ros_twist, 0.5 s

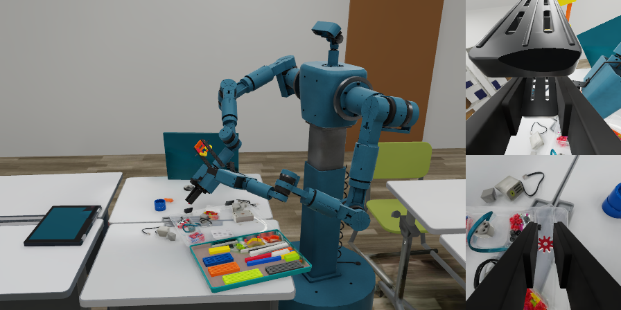R 635 9 80, 71 15 -68, 12 -99 -8, 14. L 578 148 253, 51 -86 6, -77 -49 -41, 24. Camera 1036 1614 876, -32 -88 -34, -94 34 0

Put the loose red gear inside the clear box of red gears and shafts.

right_twist: {linear: {x: -0.011, y: 0.060, z: 0.001}, angular: {x: 0.00, y: -0.04, z: 0.24}}
right_gripper: {position: 0.011}
left_twist: {linear: {x: 0.000, y: 0.000, z: 0.000}, angular: {x: 0.00, y: 0.00, z: 0.00}}
left_gripper: {position: 0.000}
